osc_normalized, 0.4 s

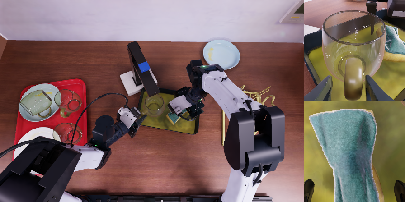R 375 -133 28, -16 22 -96, 84 54 -2, 82. L 339 46 66, 65 -68 -35, -72 -69 1, 36. Camera 149 -1 707, 36 1 -93, 2 -100 0

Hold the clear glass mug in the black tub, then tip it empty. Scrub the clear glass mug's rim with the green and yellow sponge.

[-0.002, -0.001, -0.008, -0.001, 0.005, -0.005, 0.17, 0.000, -0.001, -0.005, 0.000, -0.011, 0.001, 1.00]
